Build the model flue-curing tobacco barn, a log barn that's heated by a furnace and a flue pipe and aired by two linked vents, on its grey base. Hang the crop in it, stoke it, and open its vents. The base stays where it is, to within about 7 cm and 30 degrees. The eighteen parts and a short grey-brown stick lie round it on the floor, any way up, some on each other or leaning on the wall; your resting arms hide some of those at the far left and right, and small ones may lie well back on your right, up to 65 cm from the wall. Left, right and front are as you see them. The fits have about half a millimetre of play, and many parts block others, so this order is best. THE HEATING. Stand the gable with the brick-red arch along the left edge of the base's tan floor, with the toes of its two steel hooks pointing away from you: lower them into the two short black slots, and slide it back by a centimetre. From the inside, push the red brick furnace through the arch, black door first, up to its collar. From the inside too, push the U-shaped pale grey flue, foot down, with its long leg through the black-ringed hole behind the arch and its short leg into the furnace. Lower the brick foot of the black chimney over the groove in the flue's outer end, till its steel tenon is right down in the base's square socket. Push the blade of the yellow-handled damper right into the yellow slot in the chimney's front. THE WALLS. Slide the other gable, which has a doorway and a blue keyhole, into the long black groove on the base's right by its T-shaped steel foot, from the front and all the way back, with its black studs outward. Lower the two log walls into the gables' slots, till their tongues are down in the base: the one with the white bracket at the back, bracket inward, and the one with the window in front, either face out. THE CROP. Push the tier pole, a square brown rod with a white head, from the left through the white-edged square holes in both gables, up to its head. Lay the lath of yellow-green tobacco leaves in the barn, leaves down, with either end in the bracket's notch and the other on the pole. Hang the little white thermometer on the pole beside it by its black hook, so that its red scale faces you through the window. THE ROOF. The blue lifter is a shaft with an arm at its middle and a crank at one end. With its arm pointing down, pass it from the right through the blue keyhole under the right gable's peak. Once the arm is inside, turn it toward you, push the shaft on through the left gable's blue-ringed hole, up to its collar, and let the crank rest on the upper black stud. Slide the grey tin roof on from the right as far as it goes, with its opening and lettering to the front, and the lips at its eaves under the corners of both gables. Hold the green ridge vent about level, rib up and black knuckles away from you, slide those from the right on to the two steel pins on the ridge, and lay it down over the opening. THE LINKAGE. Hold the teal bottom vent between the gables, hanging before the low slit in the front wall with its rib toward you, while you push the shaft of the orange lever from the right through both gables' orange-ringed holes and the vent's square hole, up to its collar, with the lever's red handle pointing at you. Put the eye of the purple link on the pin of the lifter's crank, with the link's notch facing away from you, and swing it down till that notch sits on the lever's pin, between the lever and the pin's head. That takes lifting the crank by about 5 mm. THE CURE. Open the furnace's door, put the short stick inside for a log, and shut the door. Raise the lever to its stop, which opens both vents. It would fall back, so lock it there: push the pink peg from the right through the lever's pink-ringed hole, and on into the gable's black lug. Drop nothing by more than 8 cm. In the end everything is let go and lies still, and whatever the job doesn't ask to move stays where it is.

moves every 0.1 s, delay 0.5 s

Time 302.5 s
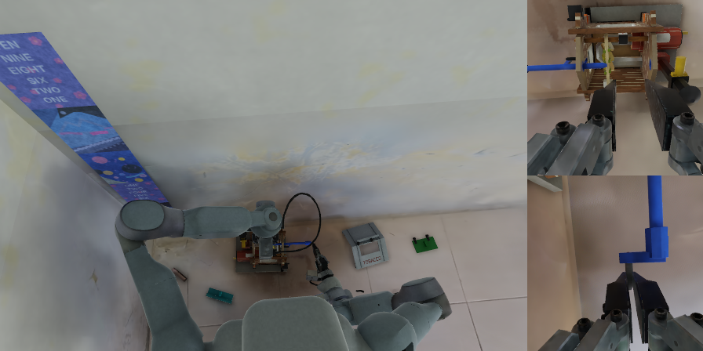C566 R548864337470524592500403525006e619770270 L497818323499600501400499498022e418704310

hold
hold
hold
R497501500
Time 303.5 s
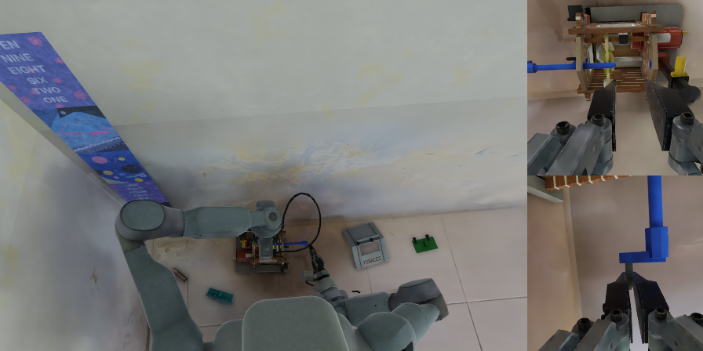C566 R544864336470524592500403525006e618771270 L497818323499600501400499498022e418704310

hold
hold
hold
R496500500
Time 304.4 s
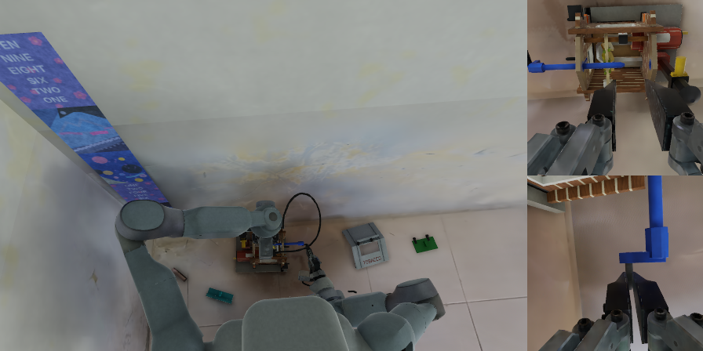C566 R540864336470525592499403525005e616773270 L497818323499600501400499498022e418704310

R500498495481500500495
R499497495481500500495
R498496495481500500495
R498496496481499500495
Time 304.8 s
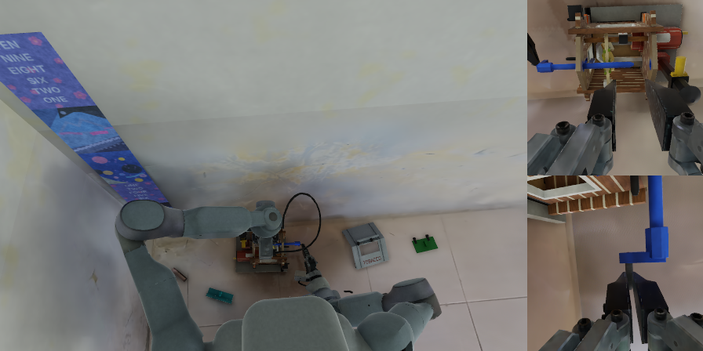C566 R536865336471529591500405530006e616772272 L497818323499600501400499498022e418704310

R498495496481499500495
R499495497481500499495
R499495497482500499495
R499495498482499500495
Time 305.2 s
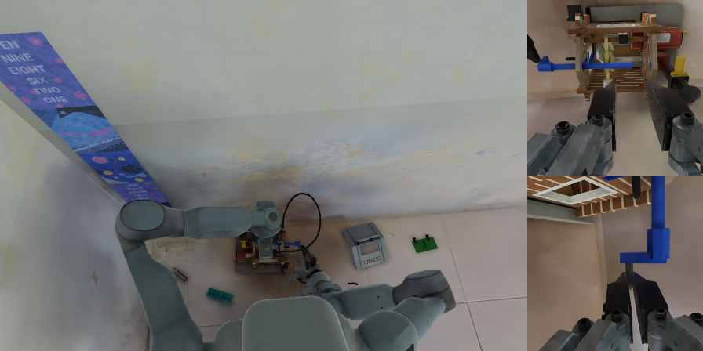C566 R537865334472553580500417556006e623762277 L497818323499600501400499498022e418704310

R499495498481499500495e502472519
R499494499481500500495e499473521
R500494500482499499495
R500494500483499499495
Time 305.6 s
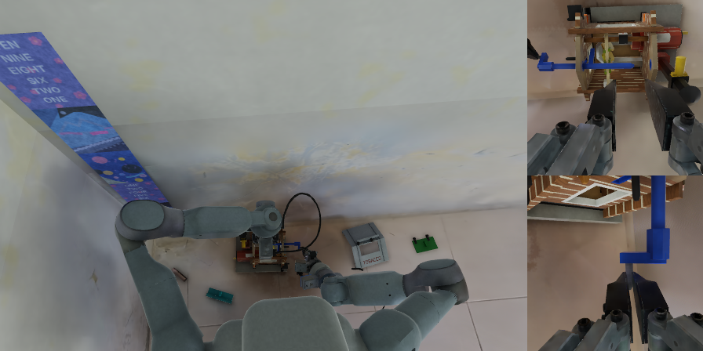C566 R537865332472574561499436577006e627751282 L497818323499600501400499498022e418704310

R500495501482500500495
R499496501482500500495
R500495502482500499495e485481525
R500495502482500499495e482481527
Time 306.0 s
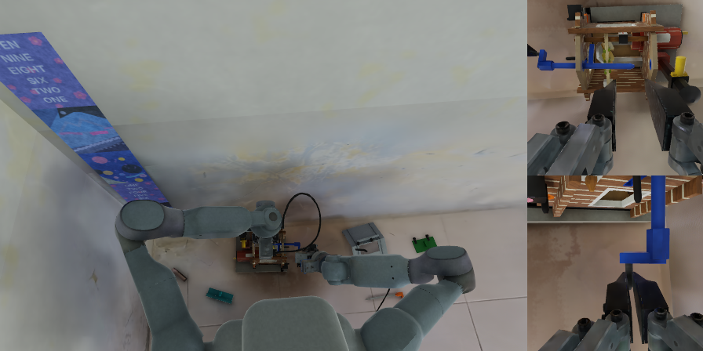C566 R537863330472589537499461592006e628741289 L497818323499600501400499498022e418704310

R502496504482499499495
R503497504482499499495
R499499504490500499495
R496500504
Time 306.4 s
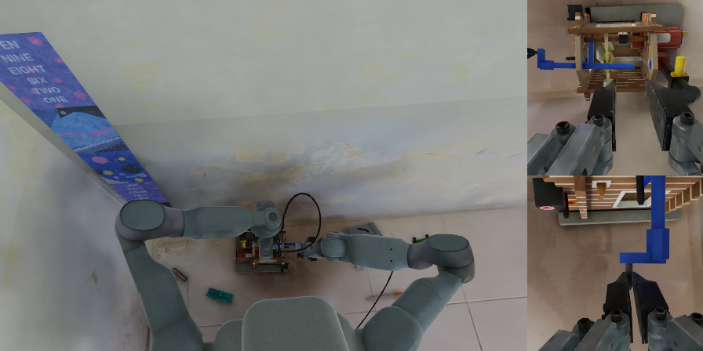C566 R536862328472595511499489599006e624735296 L497818323499600501400499498022e418704310

R495501501e491493509
R493501501e490492510
R496501502
R495501502
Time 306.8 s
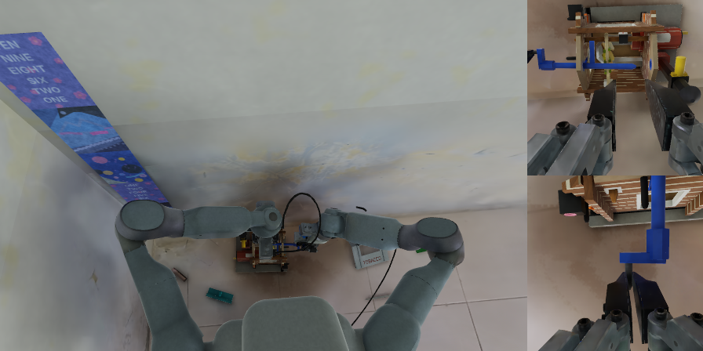C566 R535860328473595488498512599006e618730304 L497818323499600501400499498022e418704310

R497501502
Re495494505
Re497494504
R503500502
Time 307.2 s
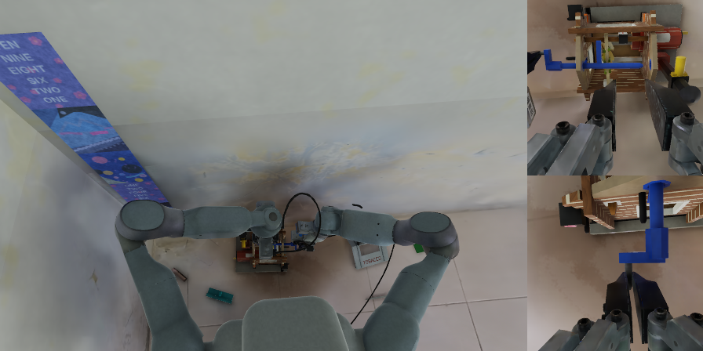C566 R532860328473595488498512599005e615729308 L497818323499600501400499498022e418704310

R502500501
R502500501
hold
hold
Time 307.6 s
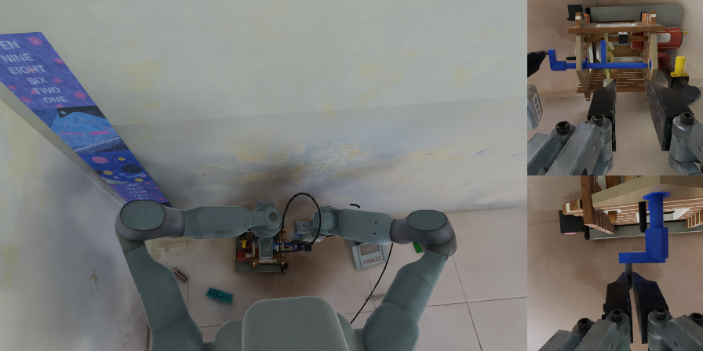C566 R531860328473595488498512599005e613728309 L497818323499600501400499498022e418704310

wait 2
R500500501500500500507
R501500500
R498500500
R494500500e491494508
R491500500e489493510
R493500500
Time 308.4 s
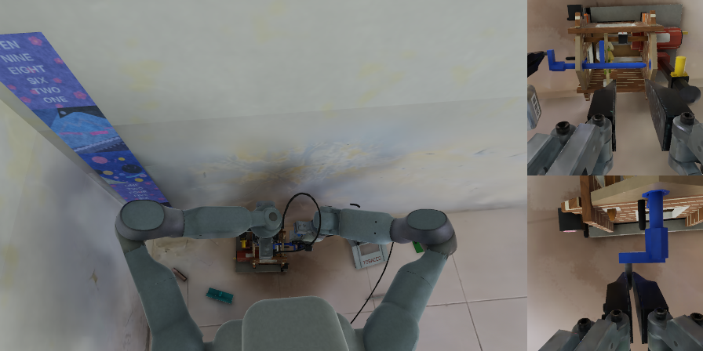C566 R532860328473596488498512599006e613728309 L497818323499600501400499498022e418704310

R494500499
R493500499
R494500499e492495506
R496500499e493495505
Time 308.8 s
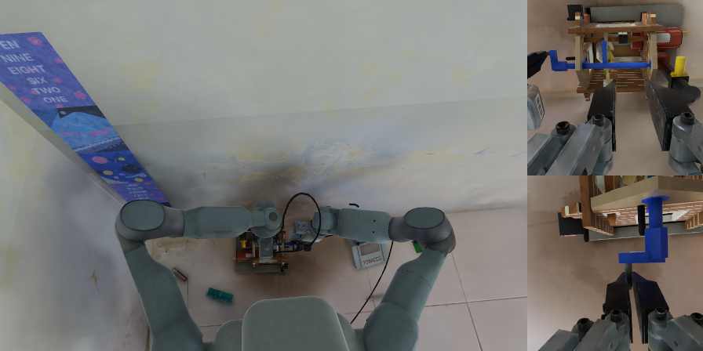C566 R530860328473596488498512599006e611727311 L497818323499600501400499498022e418704310

hold
hold
hold
hold
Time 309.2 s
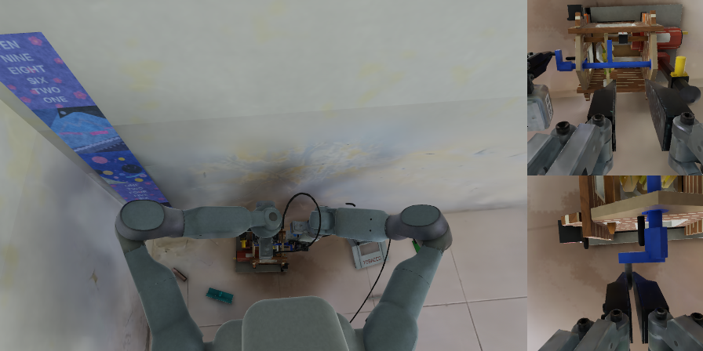C566 R527860328473595488498512599006e609726312 L497818323499600501400499498022e418704310

R497500499
R495500499
R493500500
R492500500e490494507
R493499500e491493506
hold
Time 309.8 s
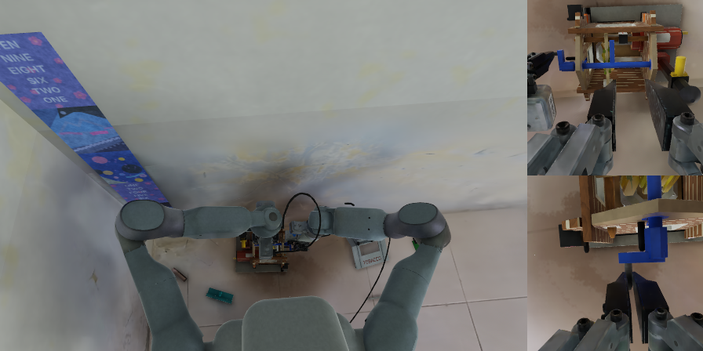C566 R527860328473596488498512599006e607725314 L497818323499600501400499498022e418704310

hold
hold
hold
hold
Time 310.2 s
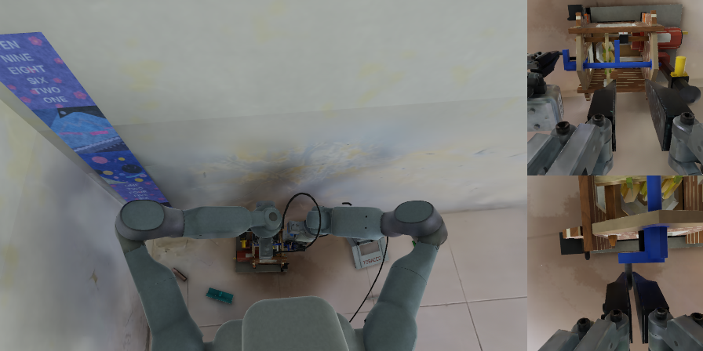C566 R525860328473596488498512599006e606724315 L497818323499600501400499498022e418704310

R499501500506500501500
R499502501511500501500
R498502499514500501500
R499502499516500501500e505500497
R499501498510499501500e500497501
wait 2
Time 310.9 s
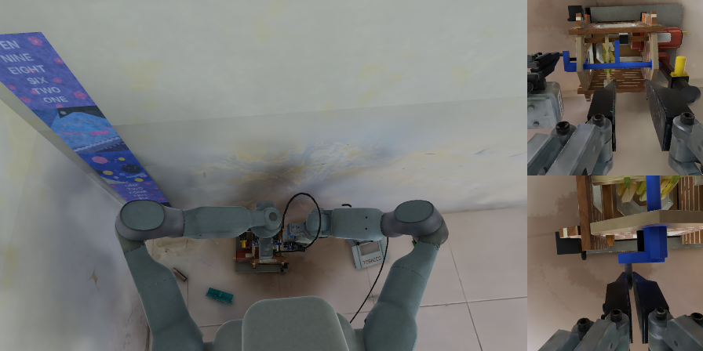C566 R525861329473596496499504600006e607724314 L497818323499600501400499498022e418704310

hold
hold
R499500500500500500514
R499500500500500500515
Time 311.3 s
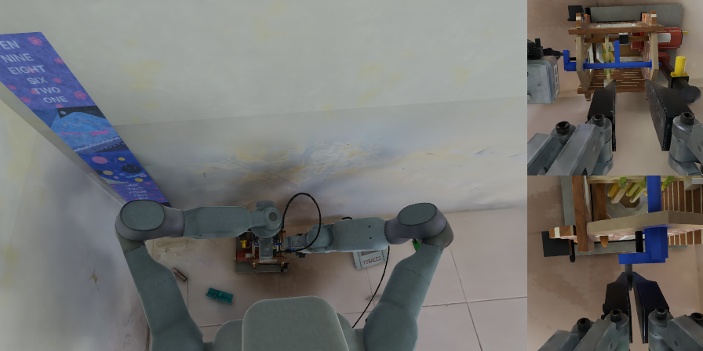C566 R525861329472595510498489599006e608724313 L497818323499600501400499498022e418704310

R500500500500500500511
hold
hold
hold
hold
